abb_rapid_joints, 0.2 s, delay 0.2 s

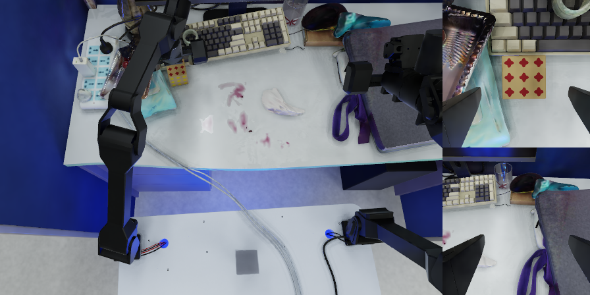R joints 0 68 73 -44 -1 1, 345 -305 277, 76 2 -65, 1 -100 -2, 86. L joints -19 135 130 -69 -9 -26, 501 164 103, 31 6 -95, 14 -99 -2, 86. Camera -6 58 835, 31 -2 -95, -6 -100 0
T_ROB_R: MoveAbsJ [0.1,68.4,72.6,-44.5,-0.7,0.6], vmax, fine, tool0;
T_ROB_R: g_MoveTo 86.0;
T_ROB_L: MoveAbsJ [-19.2,135.0,130.0,-69.0,-9.2,-25.6], vmax, fine, tool0;
T_ROB_L: g_MoveTo 86.0;

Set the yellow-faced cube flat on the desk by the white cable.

T_ROB_L: MoveAbsJ [-19.1,135.9,129.4,-67.4,-9.2,-25.9], vmax, fine, tool0;
T_ROB_L: g_MoveTo 66.7;
